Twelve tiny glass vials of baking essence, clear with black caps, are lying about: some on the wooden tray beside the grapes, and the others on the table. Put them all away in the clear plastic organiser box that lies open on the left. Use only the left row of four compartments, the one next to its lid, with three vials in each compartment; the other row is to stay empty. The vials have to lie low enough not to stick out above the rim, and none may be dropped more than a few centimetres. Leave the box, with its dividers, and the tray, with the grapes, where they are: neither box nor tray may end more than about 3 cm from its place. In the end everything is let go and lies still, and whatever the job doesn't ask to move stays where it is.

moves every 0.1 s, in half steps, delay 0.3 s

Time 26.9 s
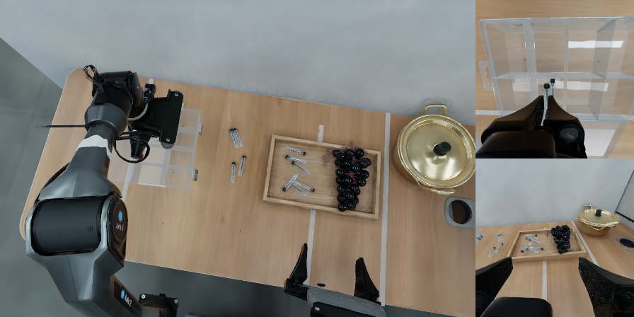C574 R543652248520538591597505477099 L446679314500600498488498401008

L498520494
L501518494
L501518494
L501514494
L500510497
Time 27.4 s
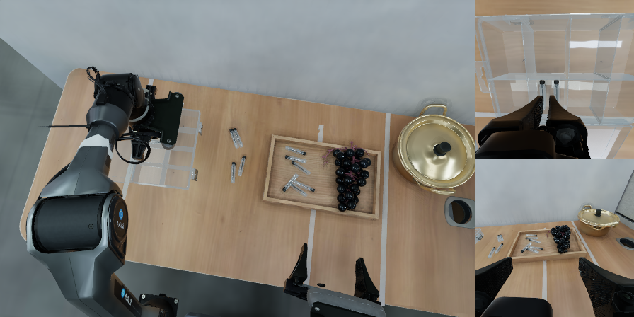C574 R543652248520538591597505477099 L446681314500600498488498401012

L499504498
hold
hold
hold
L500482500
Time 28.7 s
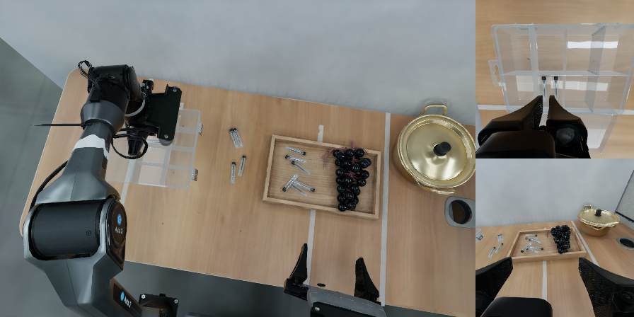C574 R543652248520538591597505477099 L446674314500600497490497400012

L570490481500452497500
L570492484502450499500
L568492485502450499500
L568492485503450498500
L567492486503450498500
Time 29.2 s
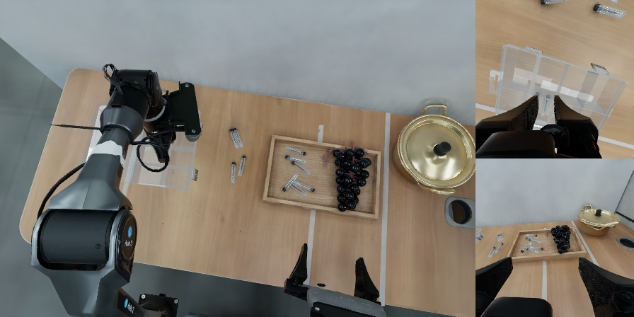C574 R543652248520538591597505477099 L458674310502600496521495402025

L567492486503450498500
L569492487503450498500
L569492487503450498500
L569492487503450498500
L568494485503450498500
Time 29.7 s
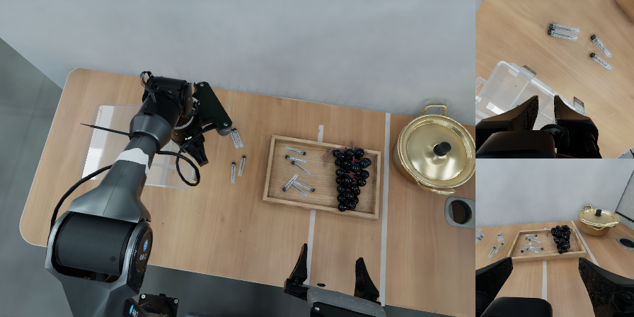C574 R543652248520538591597505477099 L472674306503600496553495415025

L568494485503450498500
L569496487503450498500
L568496485503450498500
L549496492503466498500
L544496495502470499500
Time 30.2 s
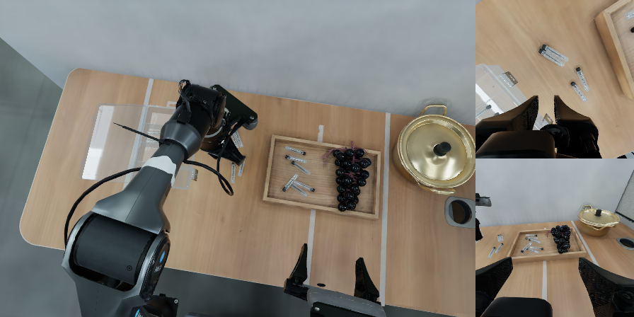C574 R543652248520538591597505477099 L486674302504600497578495438025

L542498497502472499500
L544498495502472499500
L535496497502478499500
L524500500502482499500
L518506501502486499500
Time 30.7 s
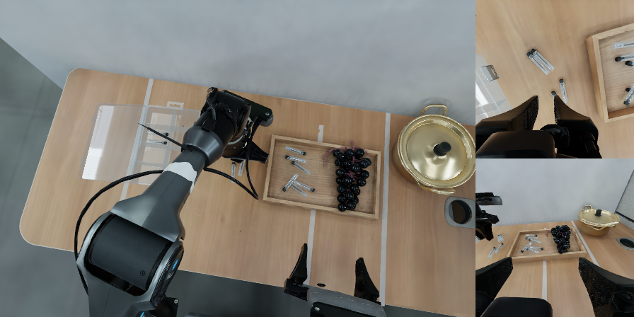C574 R543652248520538591597505477099 L495675300505600498591495459025

L516508501503488498500
L517510500503488498500
L516512498503488498500
L516514495502488499500
L513510498502492499500
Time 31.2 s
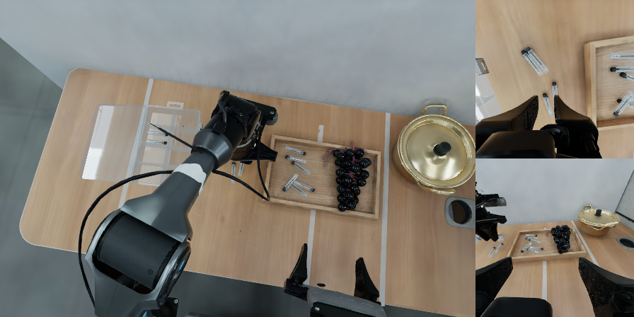C574 R543652248520538591597505477099 L499677300505600499595495470025

L512506499
L507502500
L507500500
L507498500
L507498500
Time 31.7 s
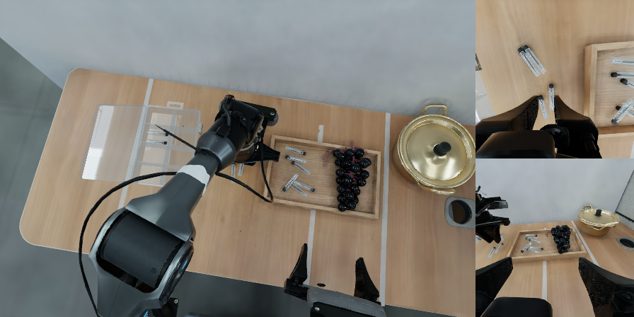C574 R543652248520538591597505477099 L500679299505600500597495476025

L507498500
L506498501
hold
hold
hold
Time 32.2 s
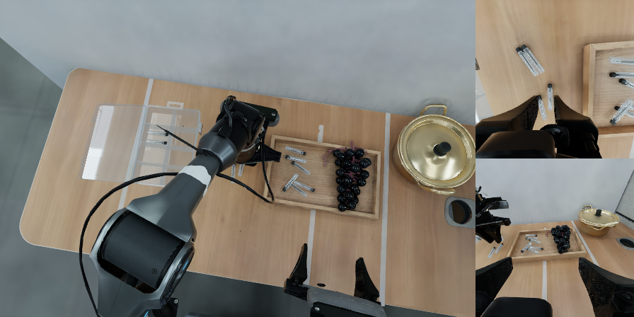C574 R543652248520538591597505477099 L501679299505600500597495476025

L504512502500500500491
L510526503500500500491
L508526501500500500495
L504522499
L500514497
L498512497
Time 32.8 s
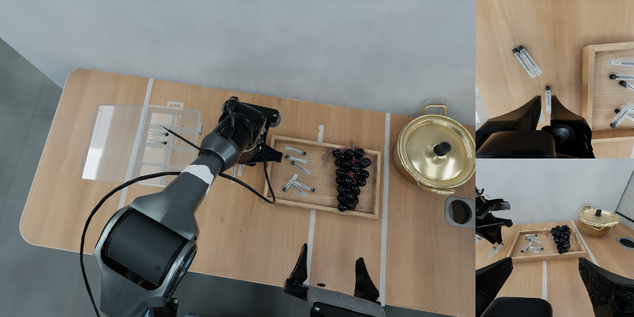C574 R543652248520538591597505477099 L502681299505600500597495476017

L498512497
L498512497
L498516497
L498518497
L496518495
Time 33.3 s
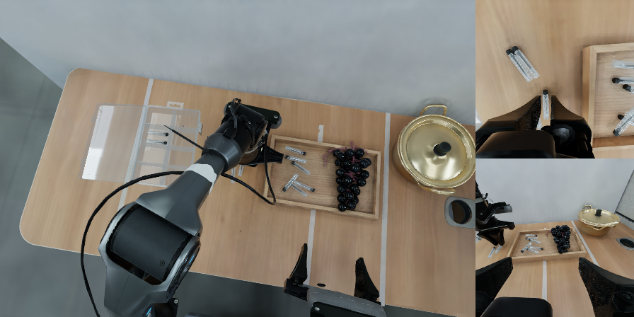C574 R543652248520538591597505477099 L503683300506600501597495476017

L496518495
L496512495
L498510497
L498506497498500501489
L498504497498500501489
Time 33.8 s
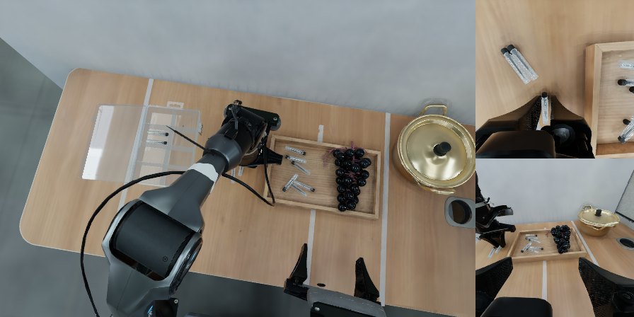C574 R543652248520538591597505477099 L503686300506600501597495476017

L498504497
L498504497
L498504497
L498504497
L498500497
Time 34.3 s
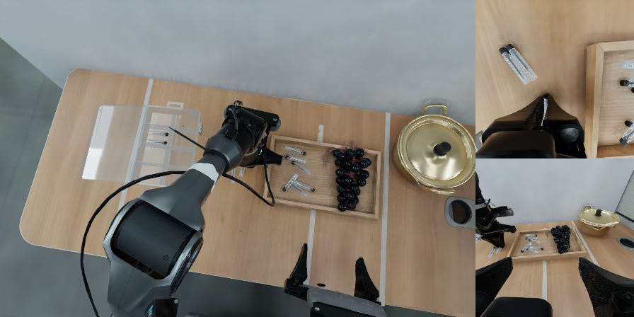C574 R543652248520538591597505477099 L503686300506600501597495476008

hold
L498478497
L498456497
L499424498
L500398503
L501416504
L501448502
L500476500
L500484500
L501484502
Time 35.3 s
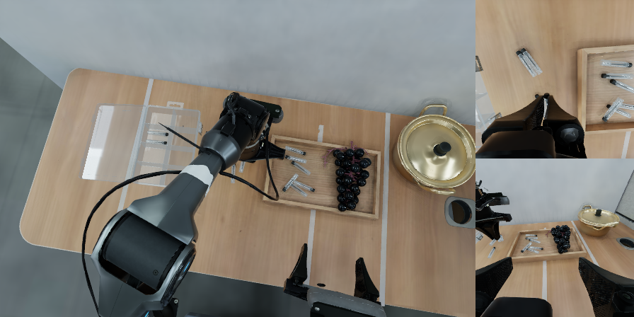C574 R543652248520538591597505477099 L503675300505600500597495476008

L501484502
L501486502
L501488502
L501494502
hold
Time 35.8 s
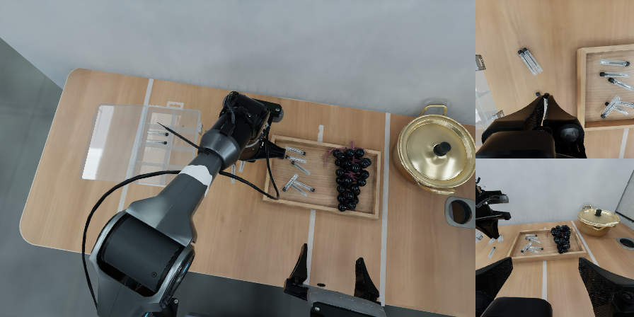C574 R543652248520538591597505477099 L502674299505600500597495476008

hold
hold
L479498505500512500500
L461496511501526502500
L443496514501540502500
L432500515500546503500
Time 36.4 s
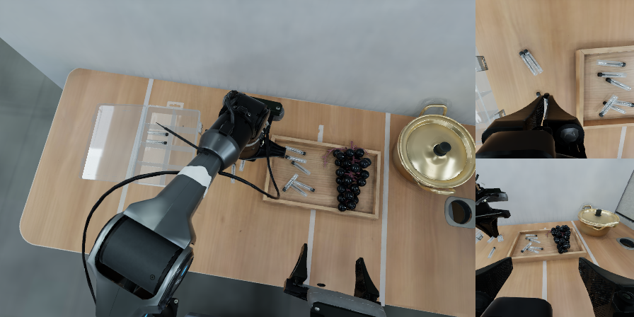C574 R543652248520538591597505477099 L503673300505600501597495475008

L431502513498548504500
L431502513498550504500
L432502512500550503500
L431502511498550504500
L431504511498550504500
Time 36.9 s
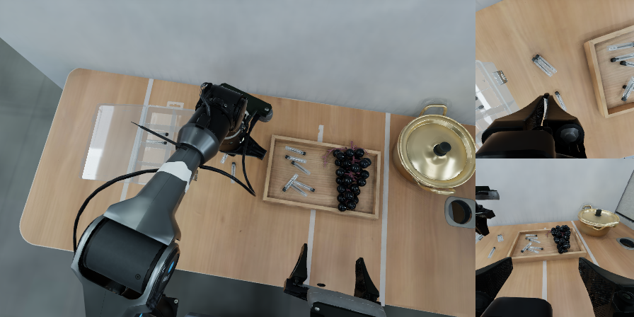C574 R543652248520538591597505477099 L493671303505600500586495450008

L431504511498550504500
L431504511498552504500
L431504511500552503500
L432504512500552503500
L431504513501550504500
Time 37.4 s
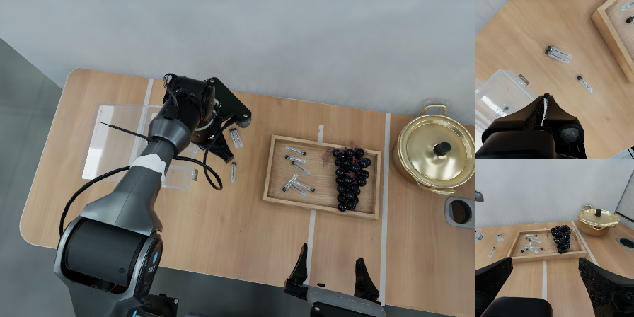C574 R543652248520538591597505477099 L479671306504600499564496423008

L432504515501550504500
L433506517500550503500
L433506519500550503500
L433510517498550504500
L435514513496550505500
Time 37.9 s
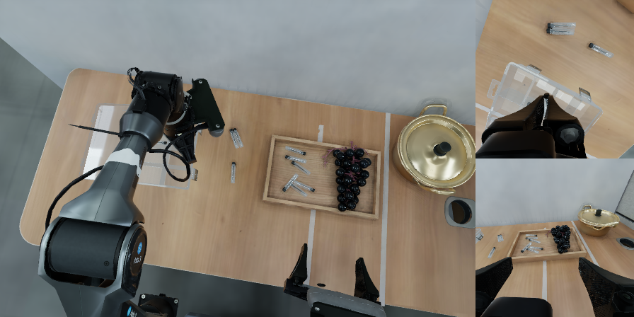C574 R543652248520538591597505477099 L466670308503600498533497406008

L434514511495552504500
L446520507495542504500
L459522505497532502500
L477532499496518501500
L487536499498508501500
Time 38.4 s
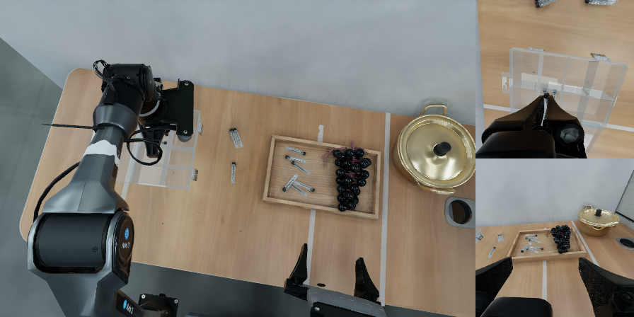C574 R543652248520538591597505477099 L453670313500600499498499400008

L490544500
L492546499
L493546498
L493540498
L493538498
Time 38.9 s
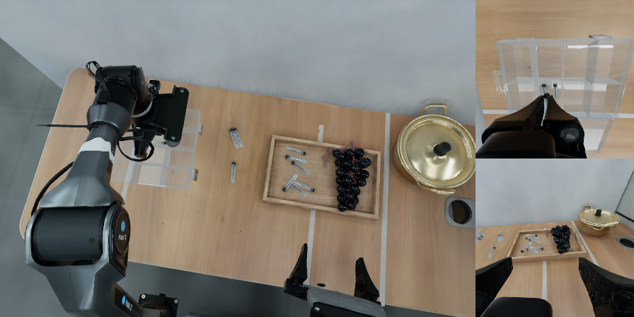C574 R543652248520538591597505477099 L450674313500600498487498401008

L492536496
L494534495
L494532495
L494530495
L494526495496500501505
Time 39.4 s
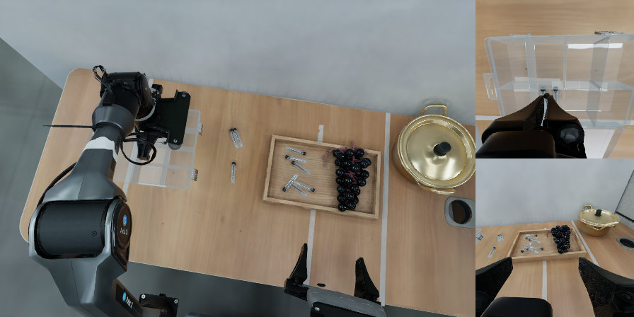C574 R543652248520538591597505477099 L450679313500600498487498401008

L494522495496500501505
L491518494
L492516496
L492516496
L492514496
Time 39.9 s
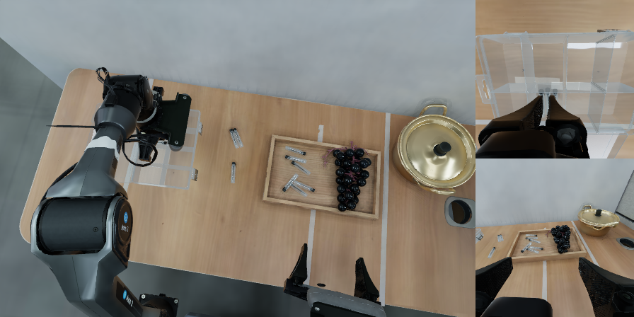C574 R543652248520538591597505477099 L450681313500600498487498401011

L495510496
L496504498
hold
hold
hold
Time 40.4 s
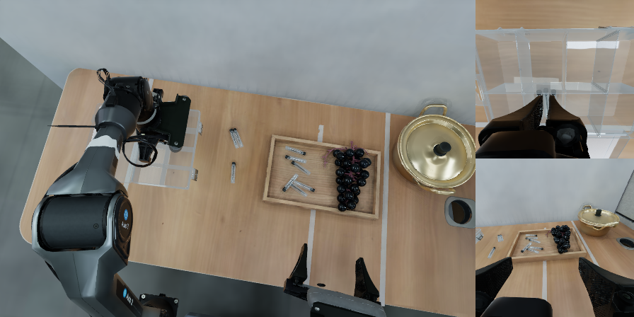C574 R543652248520538591597505477099 L450682313500600497487497401012

L500484500
L500466500
L500444500
L500422503
L510436497502488499500
L523458491502476499500
L537480483500462497514
L548488477500454497514
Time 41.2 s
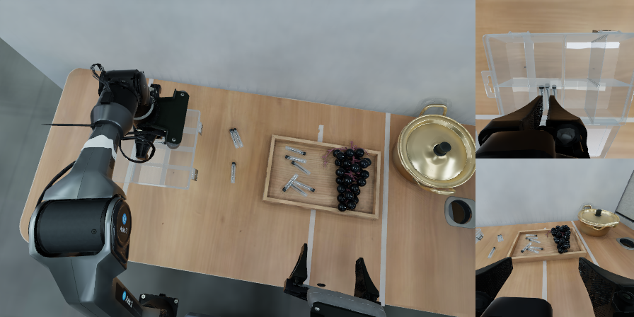C574 R543652248520538591597505477099 L449676313500600497488497401012

L554490476500450497507
L556490479502448499500
L556490482503448498500
L556492482503448498500
L554492483503448498500
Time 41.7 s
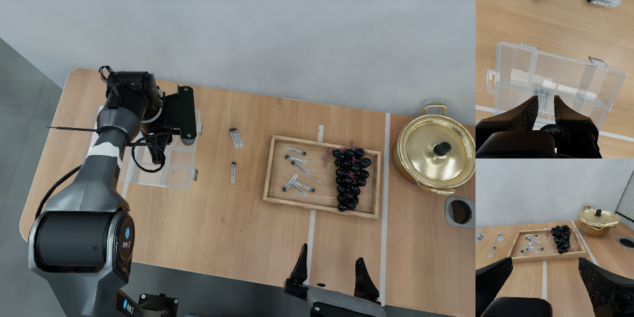C574 R543652248520538591597505477099 L457674308501600495518495402025

L554492483503448498500
L554490483505448496500
L556492482505448496500
L554492483503448498500
L556492482503448498500
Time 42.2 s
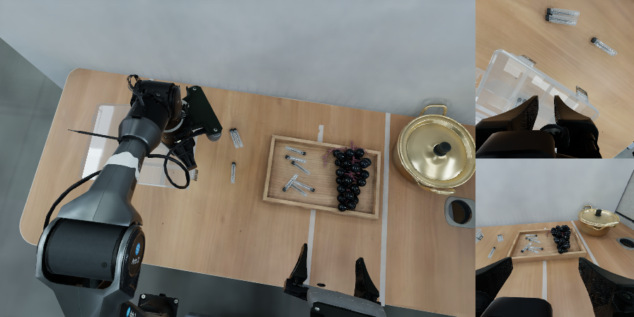C574 R543652248520538591597505477099 L467674304502600495548495412025

L556492482503448498500
L555492480503448498500
L554494483505448496500
L554494483505448496500
L554494483505448496500
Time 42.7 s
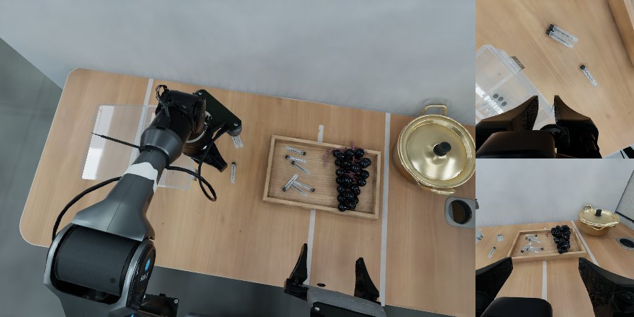C574 R543652248520538591597505477099 L477674300503600496575495435025

L556494482502448496500
L551494482502450496500
L548494485502456496500
L542494487502464496500
L533500491503472498500
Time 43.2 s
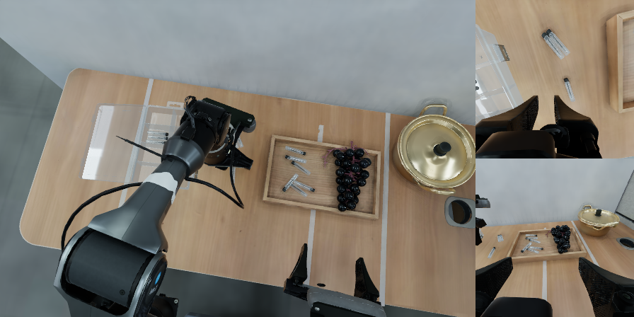C574 R543652248520538591597505477099 L487675296504600498593496465025

L524506492503480498500
L519510496502484496500
L518512497502486496500
L518514497502486496500
L518514494500486497500
